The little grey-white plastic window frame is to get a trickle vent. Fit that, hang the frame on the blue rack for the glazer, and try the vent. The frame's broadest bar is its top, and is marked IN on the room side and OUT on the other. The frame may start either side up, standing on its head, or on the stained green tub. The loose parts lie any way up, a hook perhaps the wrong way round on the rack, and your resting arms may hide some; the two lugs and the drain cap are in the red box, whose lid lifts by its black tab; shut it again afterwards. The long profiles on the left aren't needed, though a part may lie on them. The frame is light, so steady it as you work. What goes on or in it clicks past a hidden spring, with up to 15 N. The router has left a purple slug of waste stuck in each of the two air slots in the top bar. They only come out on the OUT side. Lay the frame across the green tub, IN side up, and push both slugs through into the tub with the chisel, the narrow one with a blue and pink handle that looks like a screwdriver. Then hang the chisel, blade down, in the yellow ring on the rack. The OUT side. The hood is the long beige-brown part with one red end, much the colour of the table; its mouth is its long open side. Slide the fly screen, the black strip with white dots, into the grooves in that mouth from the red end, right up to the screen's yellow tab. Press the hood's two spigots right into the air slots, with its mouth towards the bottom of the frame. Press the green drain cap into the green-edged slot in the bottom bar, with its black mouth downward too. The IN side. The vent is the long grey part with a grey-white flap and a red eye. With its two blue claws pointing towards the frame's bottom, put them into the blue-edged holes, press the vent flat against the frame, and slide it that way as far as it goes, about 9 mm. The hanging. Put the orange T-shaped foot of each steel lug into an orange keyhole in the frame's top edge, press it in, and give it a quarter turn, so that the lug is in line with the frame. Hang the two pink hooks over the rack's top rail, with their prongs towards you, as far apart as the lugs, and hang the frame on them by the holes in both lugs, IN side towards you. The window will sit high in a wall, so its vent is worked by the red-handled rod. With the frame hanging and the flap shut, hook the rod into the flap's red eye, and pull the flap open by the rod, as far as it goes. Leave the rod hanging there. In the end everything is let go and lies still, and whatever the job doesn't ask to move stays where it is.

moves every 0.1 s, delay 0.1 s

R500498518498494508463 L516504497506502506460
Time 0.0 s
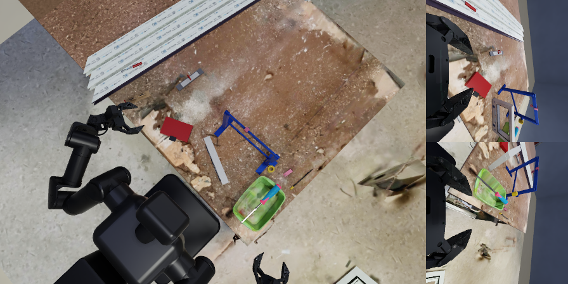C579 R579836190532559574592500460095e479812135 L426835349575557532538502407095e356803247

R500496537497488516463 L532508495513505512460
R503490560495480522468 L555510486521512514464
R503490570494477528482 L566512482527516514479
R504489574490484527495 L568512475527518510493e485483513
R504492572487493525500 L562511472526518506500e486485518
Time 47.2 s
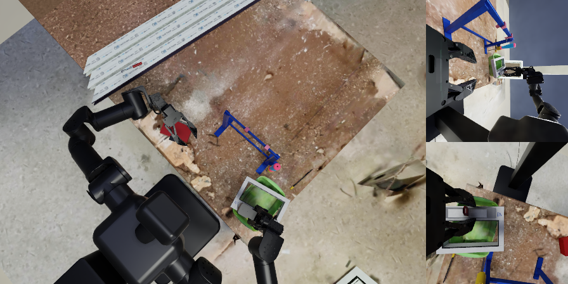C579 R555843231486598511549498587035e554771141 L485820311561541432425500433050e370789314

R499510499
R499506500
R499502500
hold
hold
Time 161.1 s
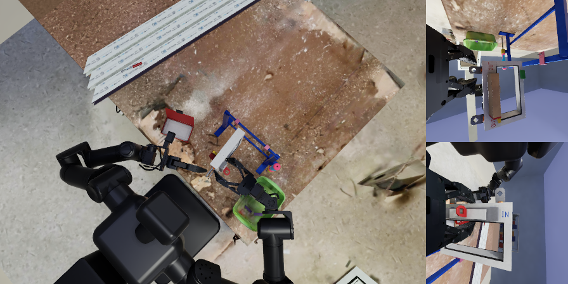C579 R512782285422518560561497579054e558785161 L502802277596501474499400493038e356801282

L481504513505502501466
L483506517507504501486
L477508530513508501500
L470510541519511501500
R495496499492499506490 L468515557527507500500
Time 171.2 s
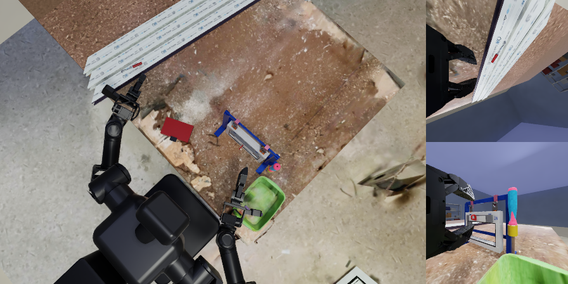C579 R547825286523497597499600504072e534803142 L416842406515546588552421532044e389827267

R520507465496490498500 L490501528482470482500e539500549
R508508481497495500500 L491504525483471482500
R506509492496499499500 L494505524485472481500
R500507497 L493509521485473479500e537482550
R500507498 L493511521486473477500e529476550
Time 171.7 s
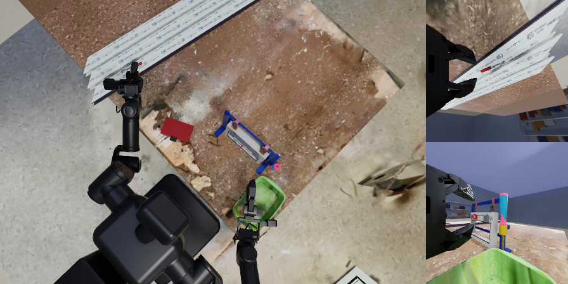C579 R553825274510498600501600501072e543784134 L407847417490572569497431572044e410826289

R500506498 L493508517490479483500
R500506498 L497506513493485487500
R500505498 L499503506497492493500
R500504499 L501499503499498497500
R500503499
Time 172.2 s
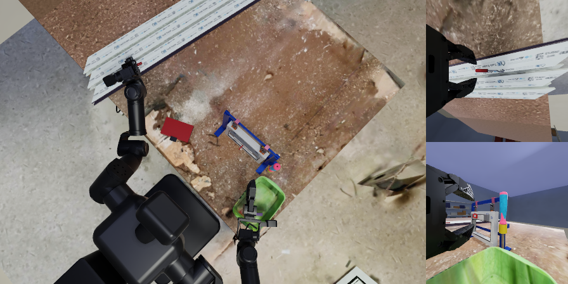C579 R553826274510500600501600500072e543783134 L404850423490583555462446575044e419818305

R500502499
hold
hold
hold
hold
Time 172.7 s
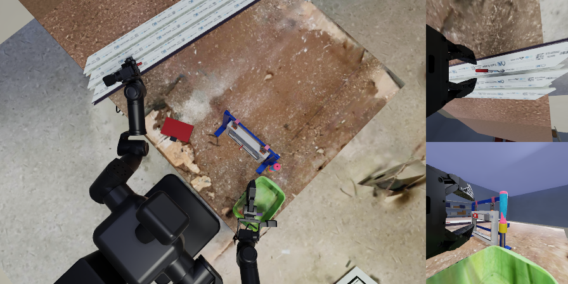C579 R553826274510500600501600500072e543783134 L404850423491583555461446575044e419818305

hold
hold
hold
hold
hold
hold
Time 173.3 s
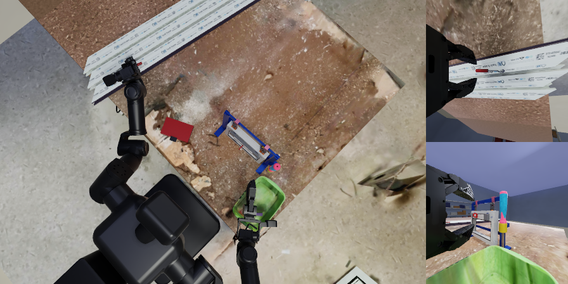C579 R553826274510500600501600500072e543783134 L404850423491583555461446575044e419817306

hold
hold
L499508507492500497487
L498516513483500493487
L496511516485499493490
L498508513489499494500
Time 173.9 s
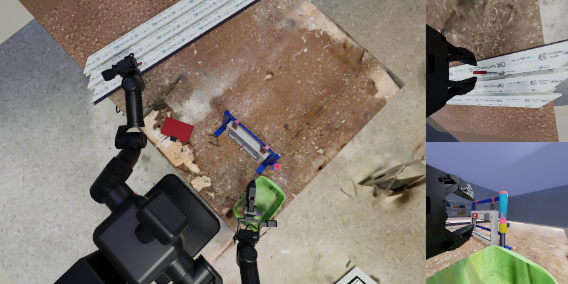C579 R553826274510500600501600500072e543783134 L404855426496591542459460582034e418810314

L501511508493500496500
L501511507497500498500
L501513506
L501513505
L500507503500500500468
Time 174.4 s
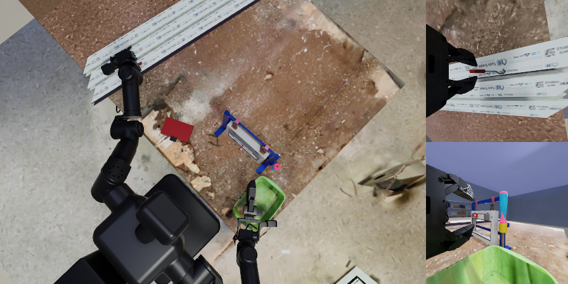C579 R553826274510500600501600500072e543783134 L404861430500594534457470585032e416800323

L500501501500500500468
L500501500500500500478
L499501500500500500489
L499501500500500500489
L499501500500500500489
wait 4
L500490499
L500480499
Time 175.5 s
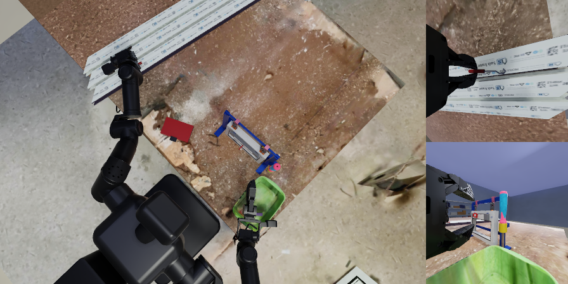C579 R553826274510500600501600500072e543783134 L404862430501594534457470585012e416799324

L501477501
L503481500502501502490
L506485497504502503490
L508490493504503504490
L514493486506506507490
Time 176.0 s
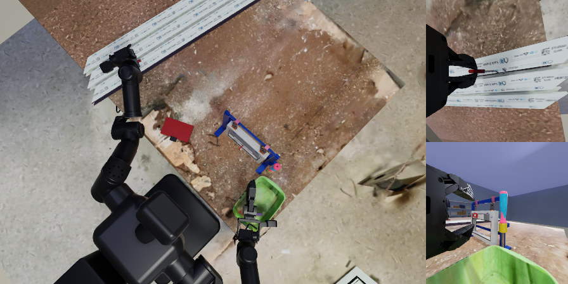C579 R553826274510500600501600500072e543783134 L405853429499593536459467585012e417803320

L519491483509508509490
L532489469515513515490
L542484459521518520490
L552488451522522522490
L552489448522522523490
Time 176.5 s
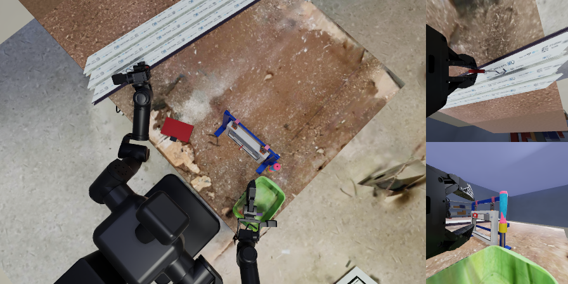C579 R553826274510500600501600500072e543783134 L420846416488578561489438577012e418822297

L555491447520524522490
L557495446518525521490e452510445
L554498444517526521490e441501457
L554502442516529522490
L550506439515531519490
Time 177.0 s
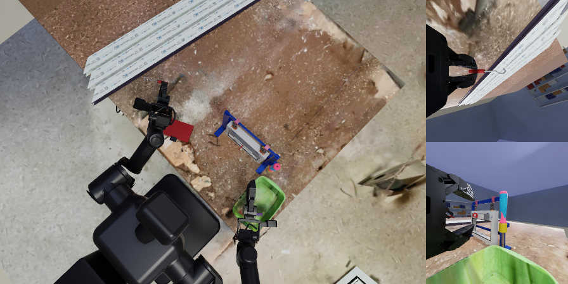C579 R553826274510500600501600500072e543783134 L447840392496545589545421542012e400829268

L545507436515532517490
L540508434515532516490e437473488
L538510432515533515490e442470497
L536509430517533513490
L532510429517532511490
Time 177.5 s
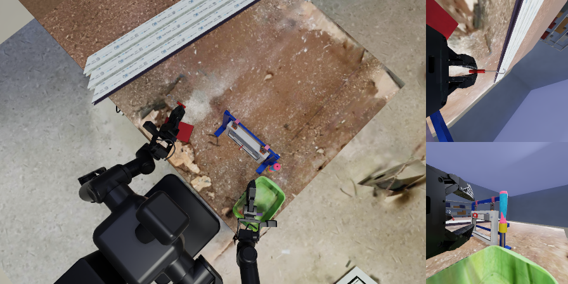C579 R553826274510500600501600500072e543783134 L470841361540520589574436481012e373820259

L530511430517532510490
L529510431518532510490
L532509432519531510490e488489507
L534509434519531509490e496496509
L541509442517528508490
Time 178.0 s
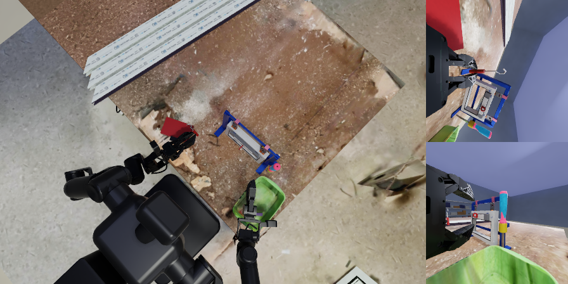C579 R553826274510500600501600500072e543783134 L488844325583505556554466423012e361811262

L548508448517527508490
L557504455515525507490
L561504461514522507490
L566502472510518505490e543527518
L569502481506515505490e552529514
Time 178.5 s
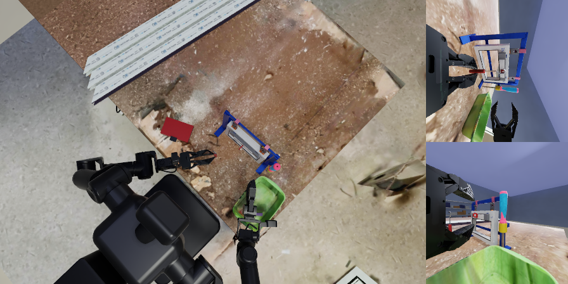C579 R553826274510500600501600500072e543783134 L514851300598511516516496401012e370816274

L557498489503509503490
L544495494502506502490
L532499497501504502490
L526496502501503500490
L522497507
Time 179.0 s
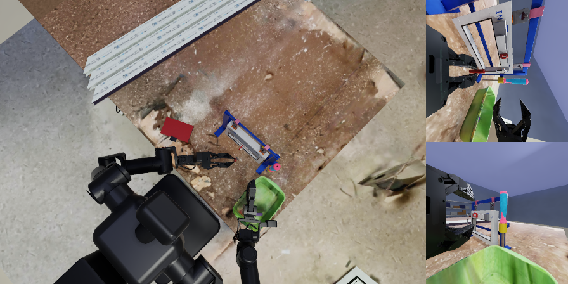C579 R553826274510500600501600500072e543783134 L537853296598517502502500400012e389825279

L520497512
L520497516
L520497518
L513496512
L505495504
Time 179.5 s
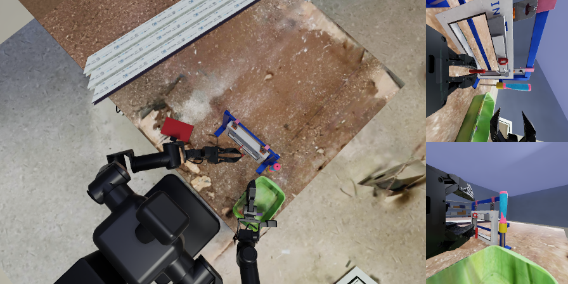C579 R553826274510500600501600500072e543783134 L546854303598517501501501400012e398827282

L502497499
L502497499
L502497499
L502497499
L501497499
L501498499
L500498499
hold
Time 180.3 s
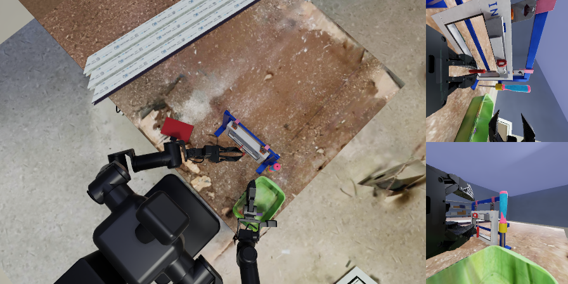C579 R553826274510500600501600500072e543783134 L546853303599517502501501400012e399827283

hold
hold
hold
L496501504
L491502509501500500490
L489503511
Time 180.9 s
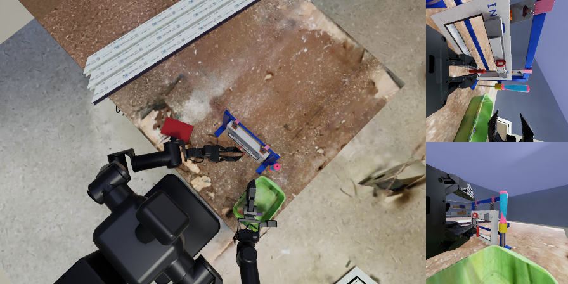C579 R553826274510500600501600500072e543783134 L546853304599516501501501400012e399827283

L491504509
L493504506
L493505506
L493507506
L493508506
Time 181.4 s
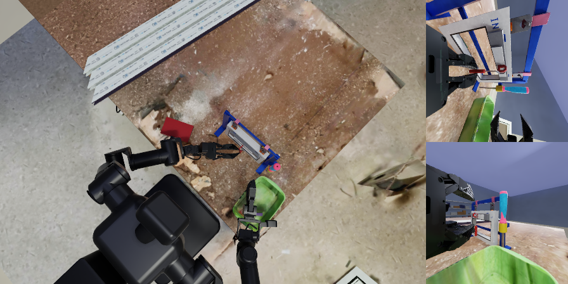C579 R553826274510500600501600500072e543783134 L542853307599516501501502400012e396826284

L495506504
L497504502
L498503501
L498503501
L499502501
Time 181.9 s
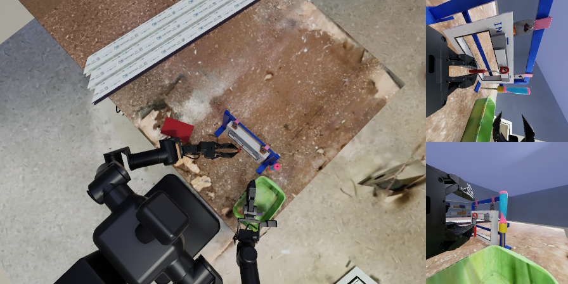C579 R553826274510500600501600500072e543783134 L541854308599516501501502400012e395826284

hold
hold
L499504500
L499507499
L498508497
L498508495499500500490
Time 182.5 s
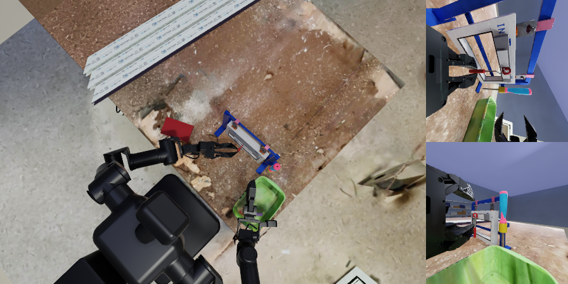C579 R553826274510500600501600500072e543783134 L540856309599516502501502400012e395826284

L498509495
L498510495
L498511495
L499511496
L499508497
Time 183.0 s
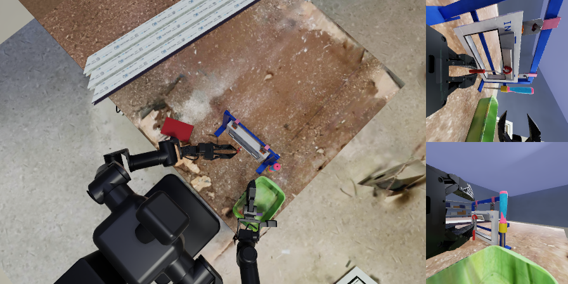C579 R553826274510500600501600500072e543783134 L540859308599516502502501400012e395826283

L500504498
L500502498
L500502498
L500502498
L500502498
L500502498
L500501498
hold
L500502499
L500503499
L500503500
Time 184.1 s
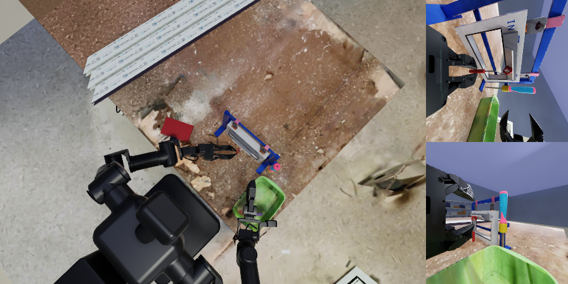C579 R553826274510500600501600500072e543783134 L539861307599516502502501400012e395827282

L500503500
L500503500
L500503500
L500502500
L500502499
L500502499
L500502500
L499501500
L499499499
L500499499500500500525
L499499500500500500525
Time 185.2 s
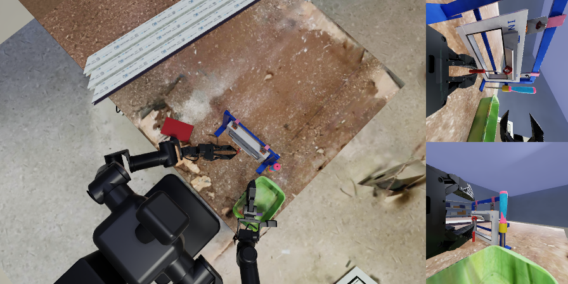C579 R553826274510500600501600500072e543783134 L540861307599516502501501400013e395827282

L500499501500500500521
L501495503500499499509
L501494503
L501494503
L501495502
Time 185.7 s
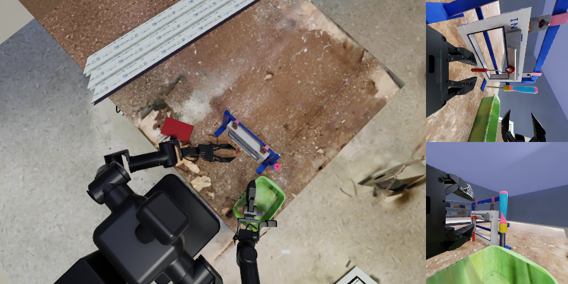C579 R553826274510500600501600500072e543783134 L539862306598517502501501400035e395826282

L501497502
L488495501
L475494500
L467495500
L467493499
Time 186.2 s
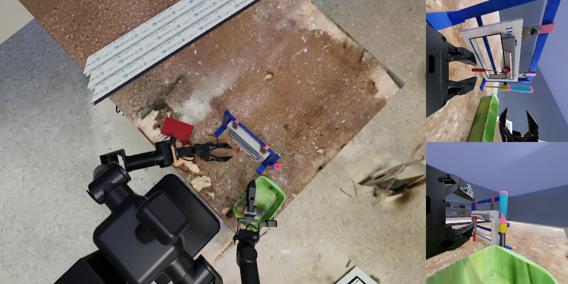C579 R553826274510500600501600500072e543783134 L533859307599516502502500400035e389825282

L467487499
L467483499
L472484499
L476488499e477488495
L486494499e488494494
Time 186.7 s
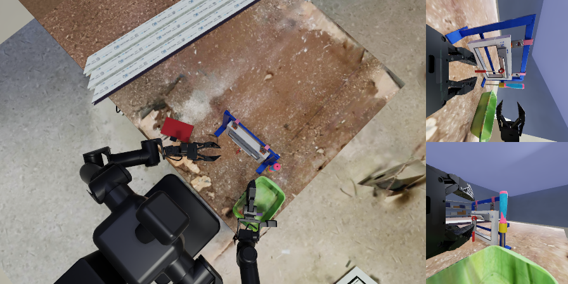C579 R553826274510500600501600500072e543783134 L518852307599516502502500400035e375818282

L495500499
hold
hold
hold
hold
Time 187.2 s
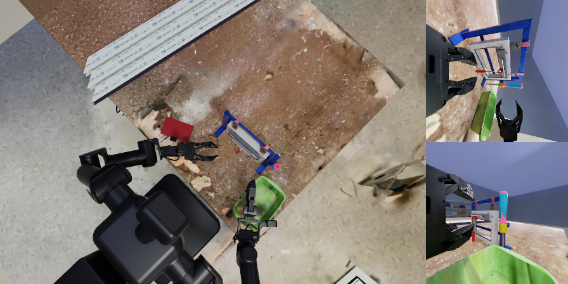C579 R553826274510500600501600500072e543783134 L516851306599516502502500400035e372816281

hold
hold
hold
hold
hold
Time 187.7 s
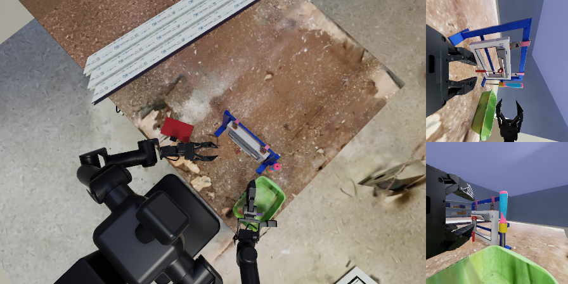C579 R553826274510500600501600500072e543783134 L516851306599516502502500400035e372816281

hold
hold
hold
hold
hold
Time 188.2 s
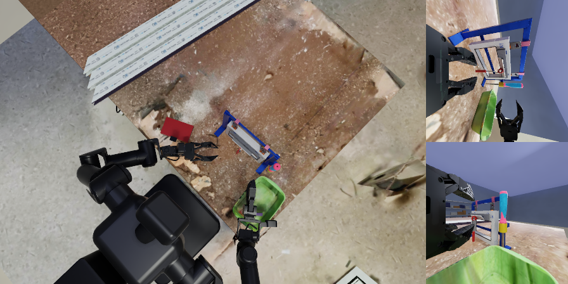C579 R553826274510500600501600500072e543783134 L516851306599516502502500400035e372816281

done
